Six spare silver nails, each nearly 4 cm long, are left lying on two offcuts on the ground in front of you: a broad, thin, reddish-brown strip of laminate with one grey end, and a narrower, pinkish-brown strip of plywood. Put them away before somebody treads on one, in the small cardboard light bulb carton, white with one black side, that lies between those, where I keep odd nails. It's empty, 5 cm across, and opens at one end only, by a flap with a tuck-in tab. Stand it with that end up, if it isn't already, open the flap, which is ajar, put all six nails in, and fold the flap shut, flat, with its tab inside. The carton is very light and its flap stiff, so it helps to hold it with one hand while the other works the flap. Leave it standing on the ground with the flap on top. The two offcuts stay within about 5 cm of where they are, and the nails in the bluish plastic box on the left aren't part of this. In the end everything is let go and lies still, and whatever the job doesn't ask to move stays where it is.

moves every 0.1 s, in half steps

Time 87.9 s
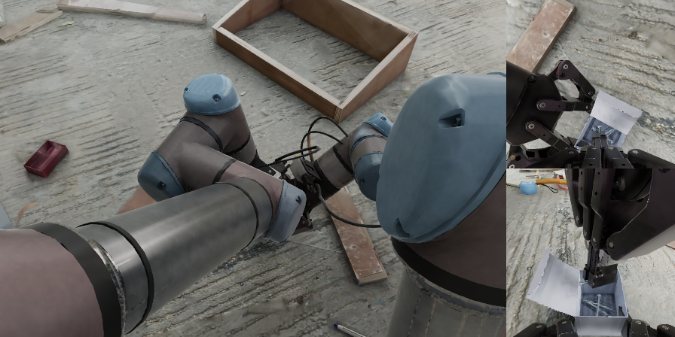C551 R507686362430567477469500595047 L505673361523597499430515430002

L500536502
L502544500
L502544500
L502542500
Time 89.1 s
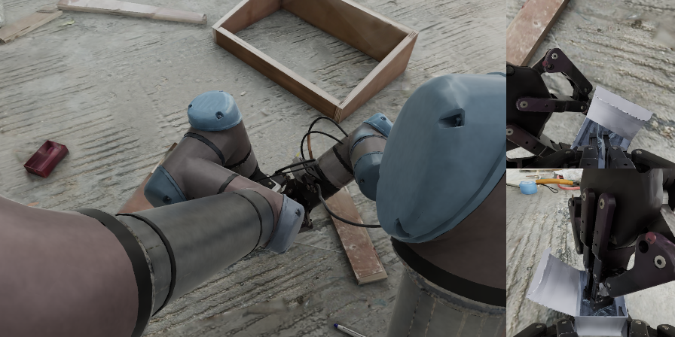C551 R507686362430567477469500595047 L505681361522597498431515430007

hold
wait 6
L498490500
L496480500
L496470500502500500505
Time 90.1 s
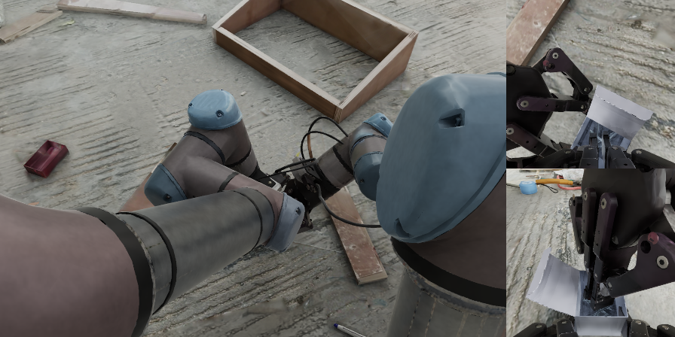C551 R507686362430567477469500595047 L505680361522597498430514430007

L496458500502500500505
L498454500502500500505
L498450500500500500505
L500460500
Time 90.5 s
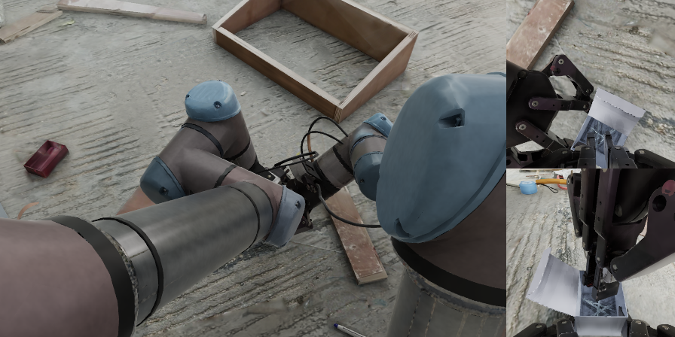C551 R507686362430567477469500595047 L504676361522597498430515430012

L500472500
L500482502
L500490500
L500494502
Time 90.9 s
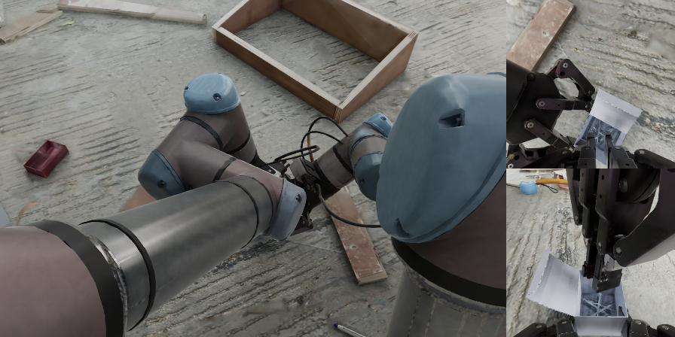C551 R507686362430567477469500595047 L504673361522597498430514430012

hold
hold
hold
hold
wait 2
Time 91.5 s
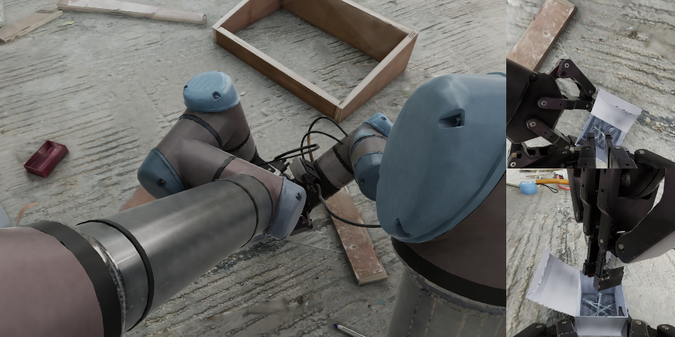C551 R507686362430567477469500595047 L504672361522597498430515430012

hold
L500504498
L498504498
L492504499500502502500
L471506505504506502500
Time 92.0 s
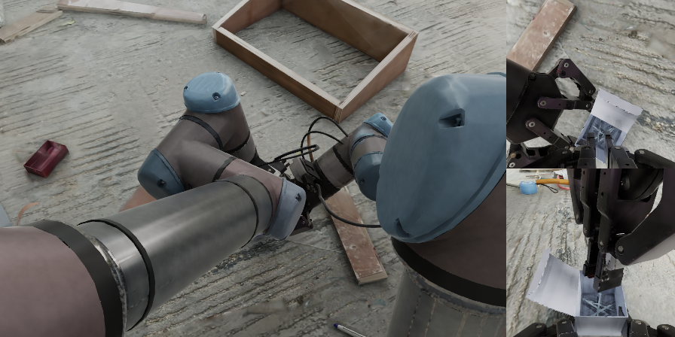C551 R507686362430567477469500595047 L504673361522597498430515430012

L440512513505512505500
L403518519509520509500
L366524525511528511500
L332530525512534516500
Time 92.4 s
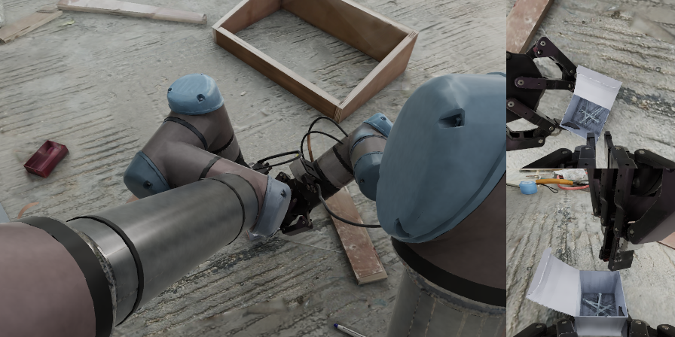C551 R507686362430567477469500595047 L494675363519598500425515436012

L304534519512540518500
L285536513510544521500
L276538502508548521500
L273536491505548523500
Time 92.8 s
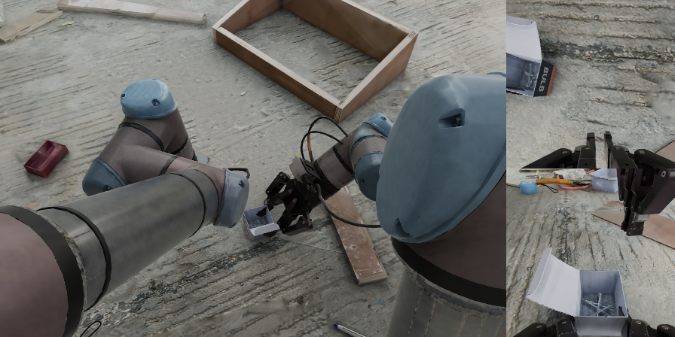C551 R507686362430567477469500595047 L469679365511599502414511451012

L281536480502548520500
L296532472500544520500
L318528469498540516500
L351522468498534514500
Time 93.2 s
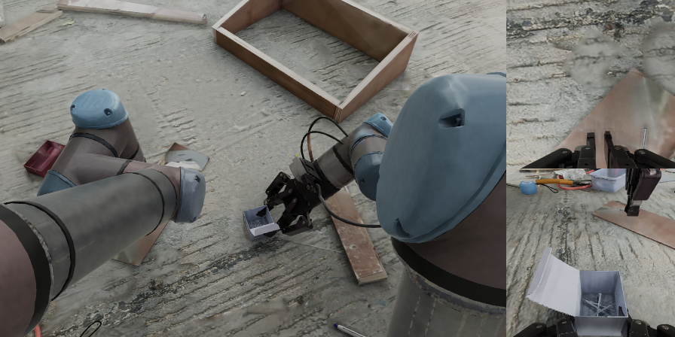C551 R507686362430567477469500595047 L445683363503600501405504468012

L390516473497524510500
L430510482499516506500
L459504489500510504500
L478502495
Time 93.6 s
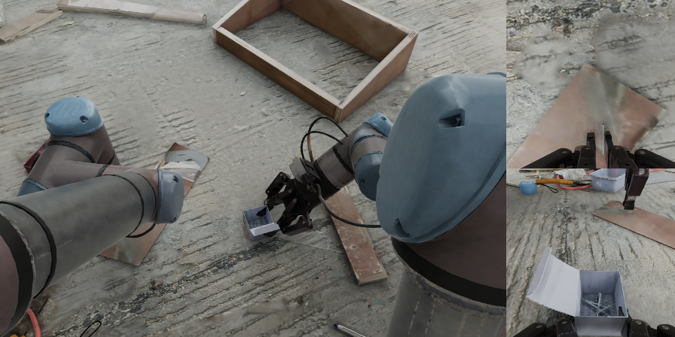C551 R507686362430567477469500595047 L434685360500600500403500476012

L490500499
L496498500
hold
hold
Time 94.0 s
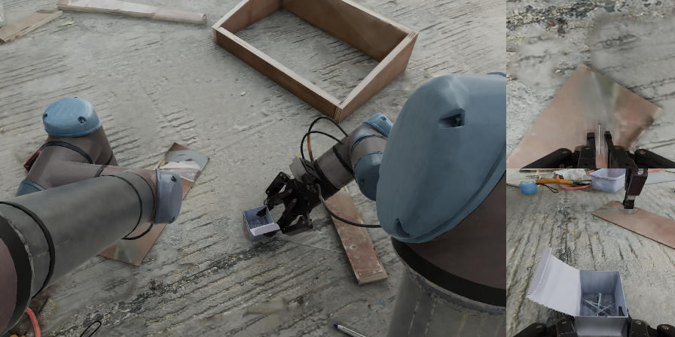C551 R507686362430567477469500595047 L433685360500600500403500477012

hold
L498506500500496500500
L498512502500494500500
L498514502500492500500
L498516502500492500500
L500514500
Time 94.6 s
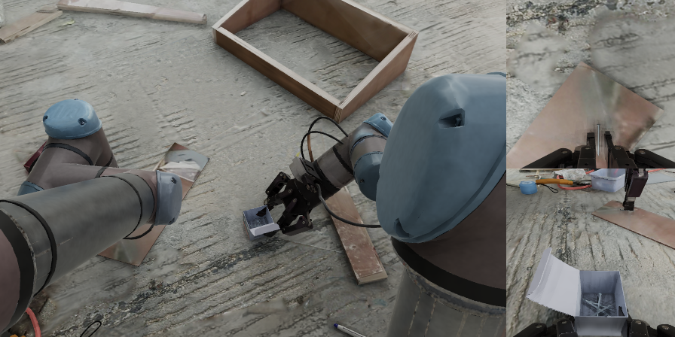C551 R507686362430567477469500595047 L433686360500600500403500474012

L500512500
L500508500
L500506500
L500504500
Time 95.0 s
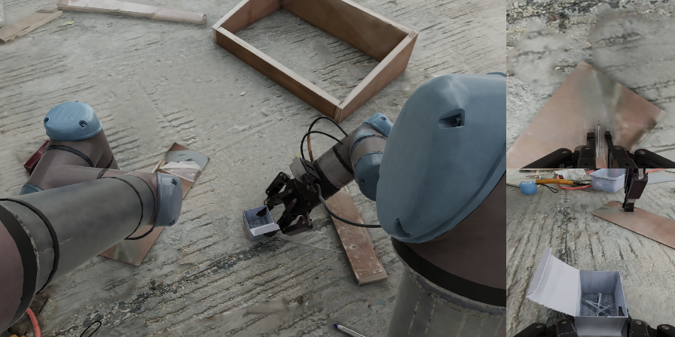C551 R507686362430567477469500595047 L433687360500600500404500473012

L500504500500500500488
L500502500500500500488
L500502500500500500488
hold
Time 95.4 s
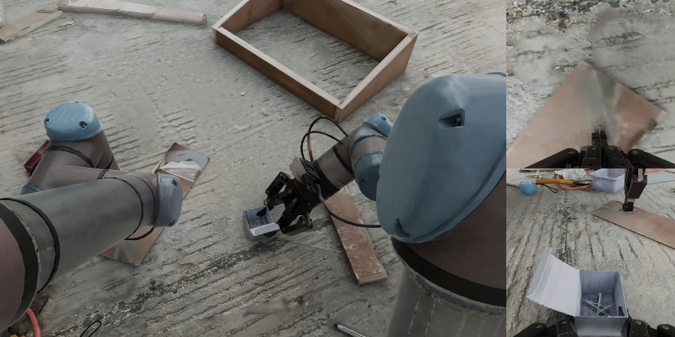C551 R507686362430567477469500595047 L433687360500600500404500473002

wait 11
L500488500
L500476500
L500464500
L502454502
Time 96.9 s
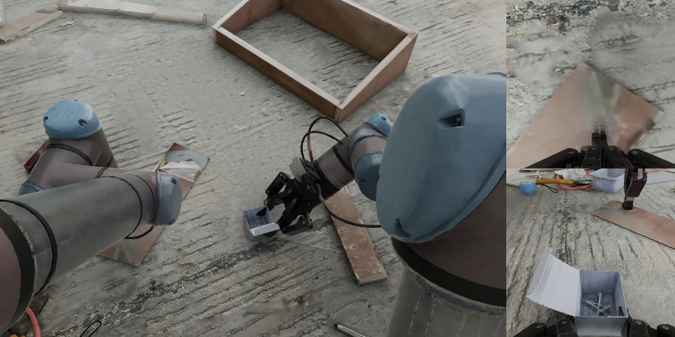C551 R507686362430567477469500595047 L433686360500600500404500473002

L502462504
L502472504
L502482504
L502488504
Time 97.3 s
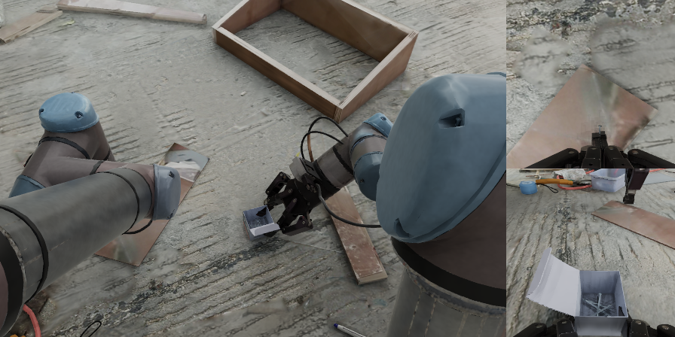C551 R507686362430567477469500595047 L433682360500600500404500473002

L502492504
L502494502
L500496502
hold
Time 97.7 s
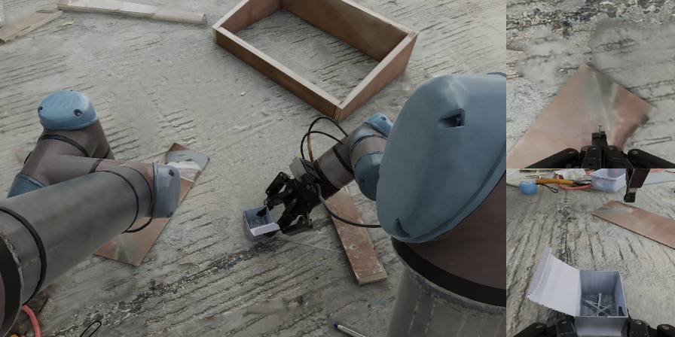C551 R507686362430567477469500595047 L433681360500600500404500473002

hold
L510500503
L535498508500494496498
L574494519501488492498
L622490526501478488498
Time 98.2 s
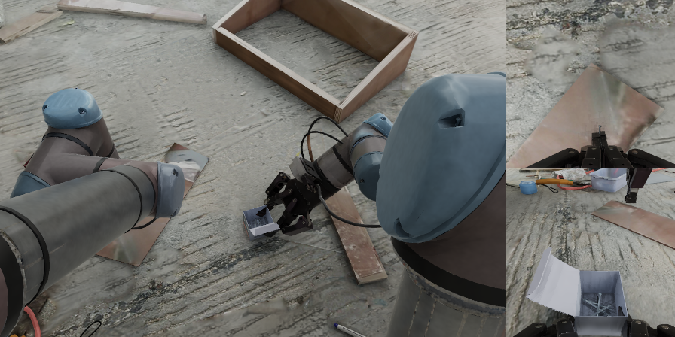C551 R507686362430567477469500595047 L437681361501600501404501471002

L668484530502472484498
L706480528500466480498
L737476522499460478498
L755474510495458477498
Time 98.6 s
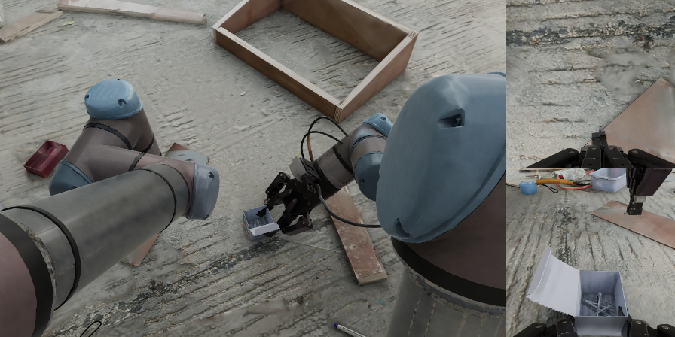C551 R507686362430567477469500595047 L460678365508600502409508459002

L758472496491458477498
L750472483489460477498
L729474473488464478498
L693476468488470482498
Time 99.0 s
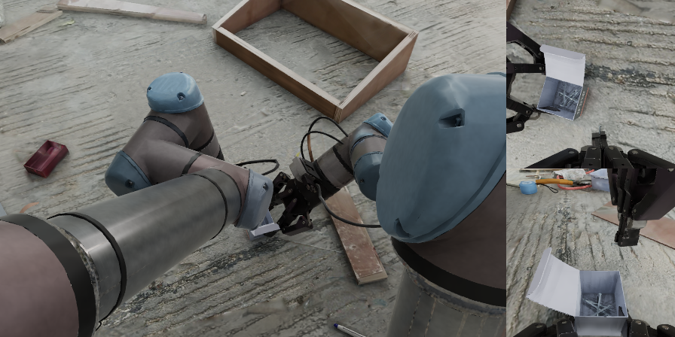C551 R507686362430567477469500595047 L486675364517599501418514445002

L644482473489478487498
L593490479493486491498
L554496486495492495498
L527500493
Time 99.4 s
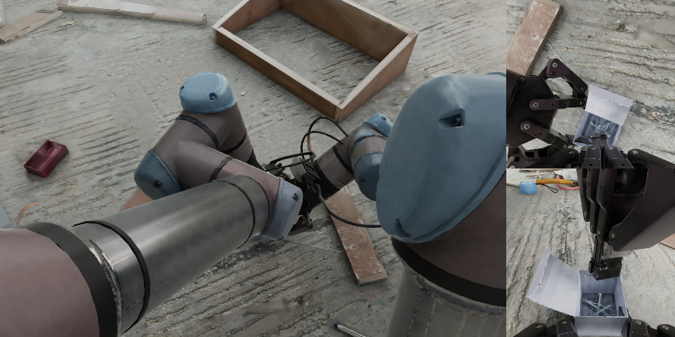C551 R507686362430567477469500595047 L503672361522598499424516437002

L513502495
L506504499
L502504498
L502504498
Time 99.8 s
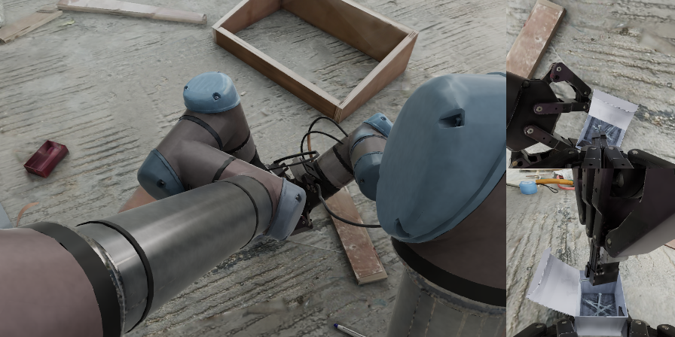C551 R507686362430567477469500595047 L504672361522597498424516437002

hold
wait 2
L500512500
L500524500
L500534500
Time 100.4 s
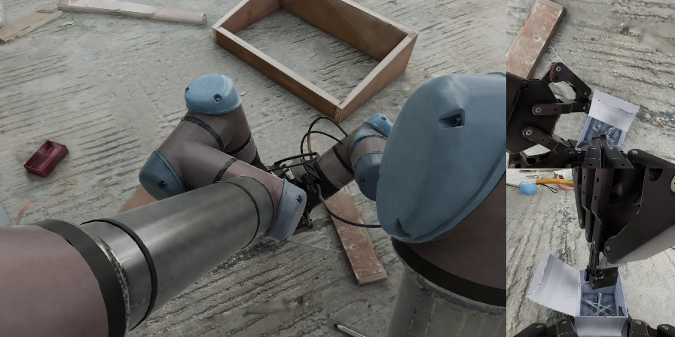C551 R507686362430567477469500595047 L505674361522597498424516437002

L500542500
L502546500
L502544500
L502534500500500500514
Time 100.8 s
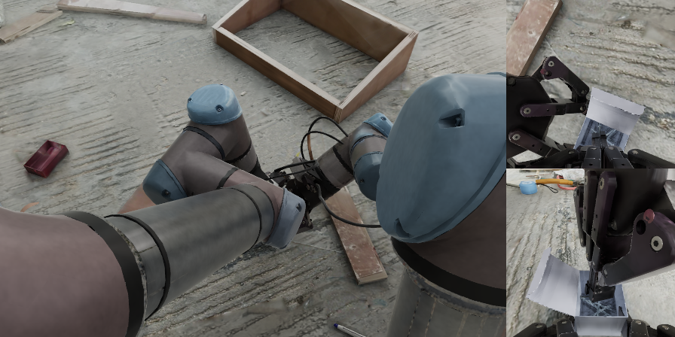C551 R507686362430567477469500595047 L505679361522597498424516437002

L500522500500500500506
L500512500500500500506
L500506498500500500506
L498504498500500500493
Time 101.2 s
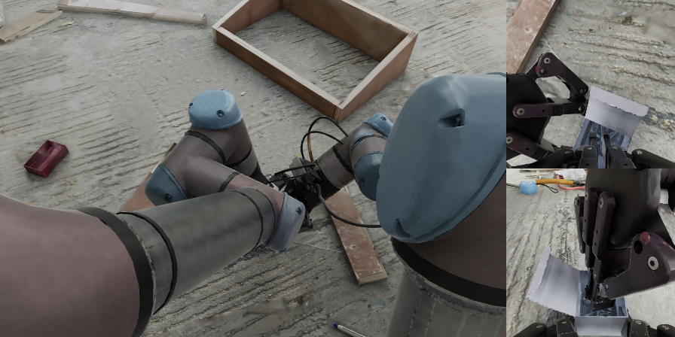C551 R507686362430567477469500595047 L505681361522597498424516437008

hold
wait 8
L498488502
L496480502
L496468502500500500493
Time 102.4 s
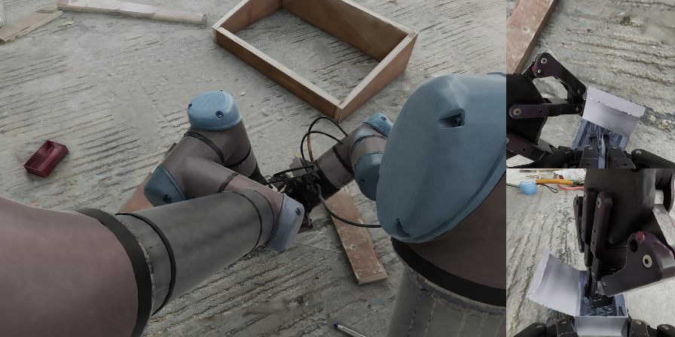C551 R507686362430567477469500595047 L505681361522598498424516437007

L498458502502500500493
L500452502502500500493
L500450502
L502454502
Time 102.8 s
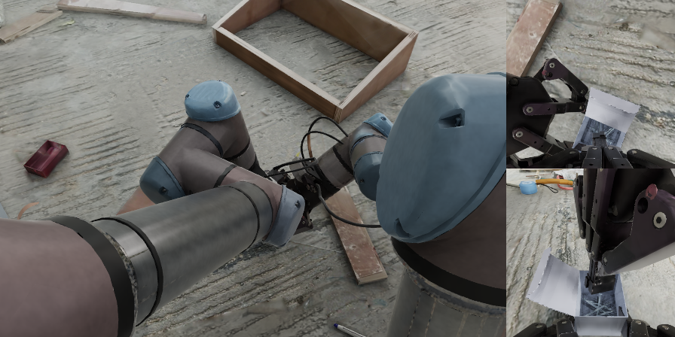C551 R507686362430567477469500595047 L504676361522598498424516437000

L502454502
L502452502
L502450500
L502450500
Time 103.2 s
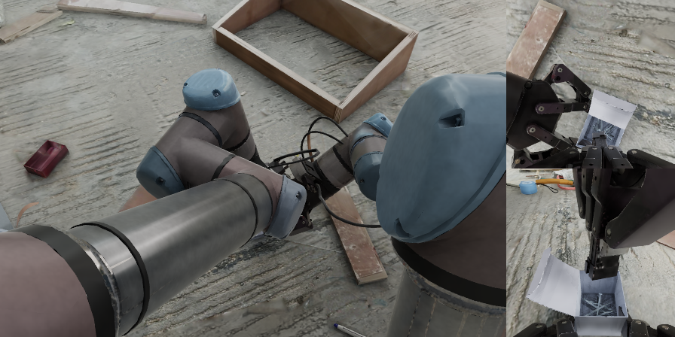C551 R507686362430567477469500595047 L504671361522598498424516437000

L502454500
L502466500
L502478500
L502486502
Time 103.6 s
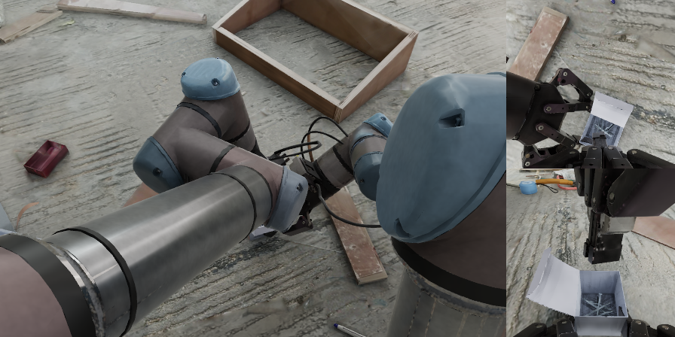C551 R507686362430567477469500595047 L504666361522598498424516437000

L502492502
L502494502
L502496500
hold
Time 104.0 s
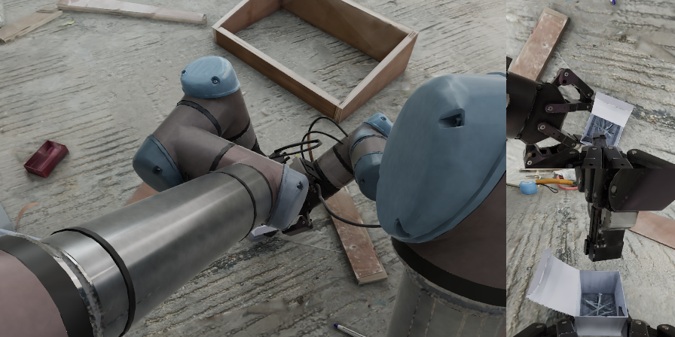C551 R507686362430567477469500595047 L504665361522598499424516437000

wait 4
L503500490506500503500
L507500479514500504500
L510502469517500506500
L511502461515500506500
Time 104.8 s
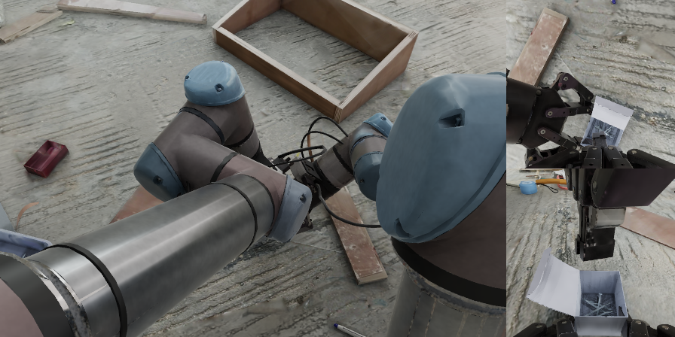C551 R507686362430567477469500595047 L505665359521598503424518438000

L513502457512500503500
L513502457506500503500
L513502455
L513502455
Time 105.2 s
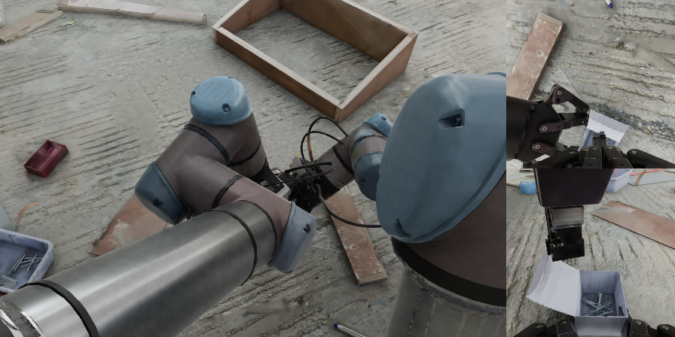C551 R507686362430567477469500595047 L507665354519598506424519438000

L513502455
L513502455
L514502453
L513502455
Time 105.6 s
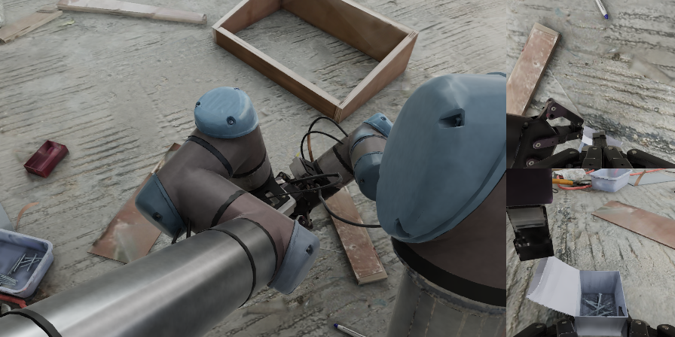C551 R507686362430567477469500595047 L509665349519598506424519438000

L513512459
L512522463
L510526469
L504534480
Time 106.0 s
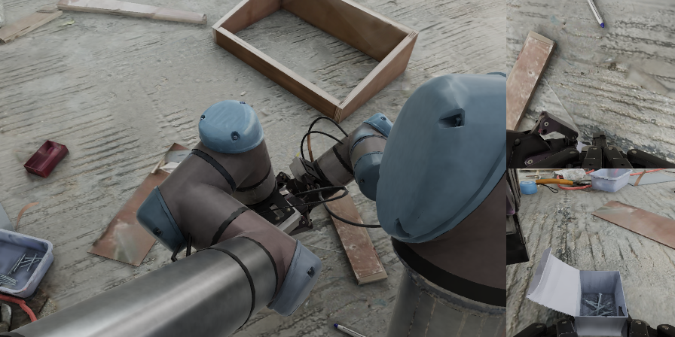C551 R507686362430567477469500595047 L510667344519598506424519438000

L501538494
L498532500
L495522511
L489508521
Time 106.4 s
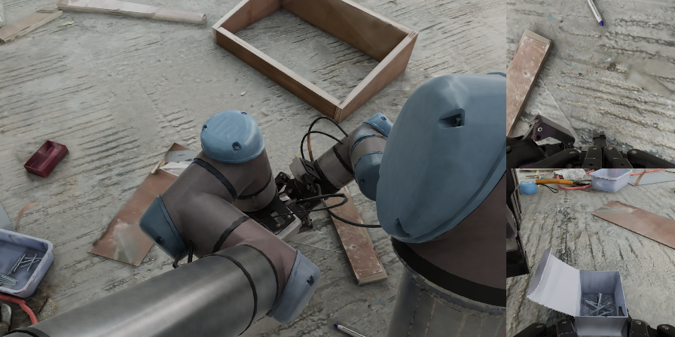C551 R507686362430567477469500595047 L511670344519598507424519438000

L487498529
L486492537
L485492541
L483496544
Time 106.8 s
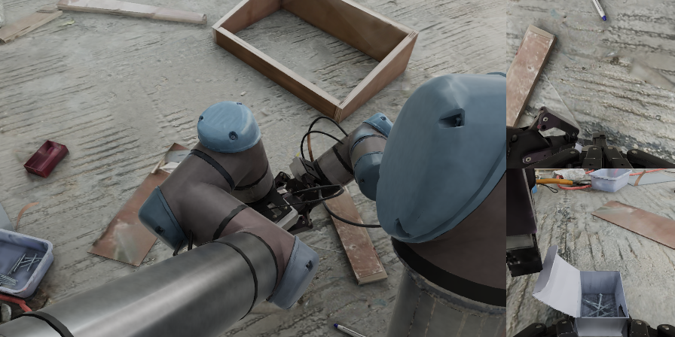C551 R507686362429567477469500595047 L510668348520598506424520438000

L478502548
L478510548
L480516550
L484520536
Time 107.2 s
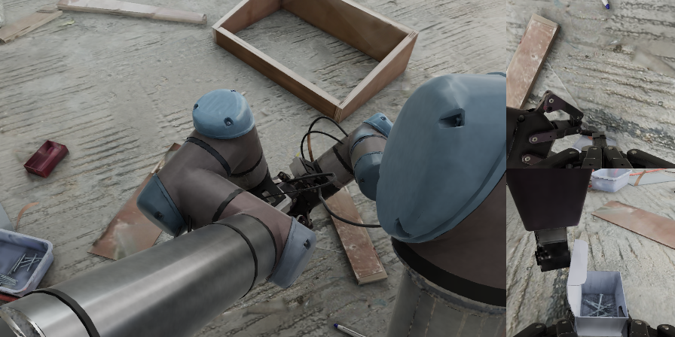C551 R507686362430567477469500595047 L507668353519598507424519438000

L488516535
L491516529
L491516527
L491516527
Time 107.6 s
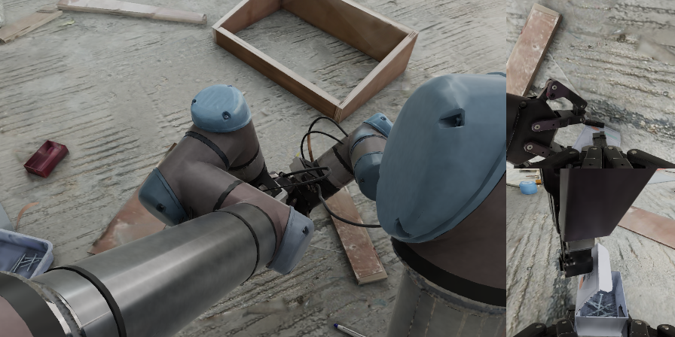C551 R507686362430567477469500595047 L506670357519598507424519438000

L491514523
L491514521
L494514519
L494514517
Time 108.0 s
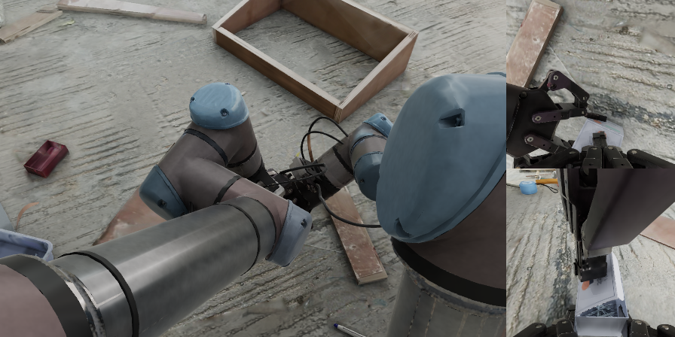C551 R507686362430567477469501595047 L505671359519598507424519438000

L494514515
L494514513
L495512511
L495512509
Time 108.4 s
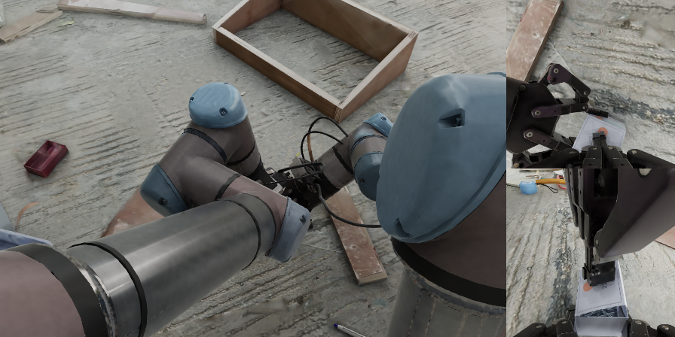C551 R507686362430567477469500595047 L505672361519598507424519438000

L497510510
L497510508
L497508508
L497508506
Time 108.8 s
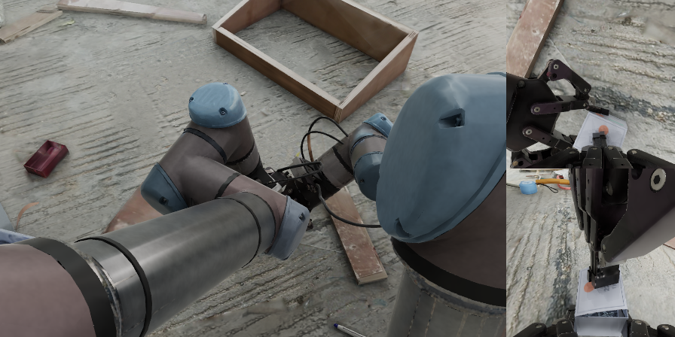C551 R507686362430567477469500595047 L504673362519598507424519438000

L497508506
L498508504
L498510504
L498510502
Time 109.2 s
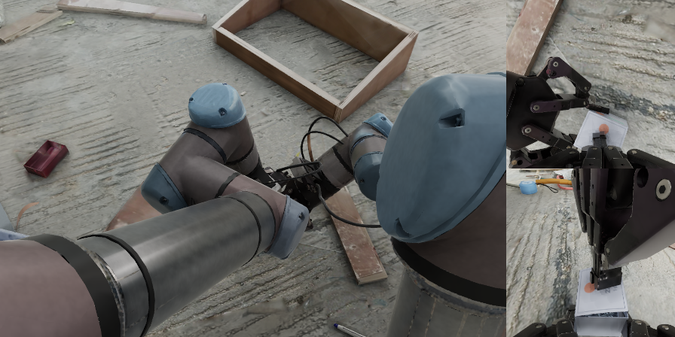C551 R507686362430567477469500595047 L504674362519598507424519438000

L498510502
R500500500500500500540 L498510502
R500500500500500500540 L498510500
R500500500500500500540 L498510500
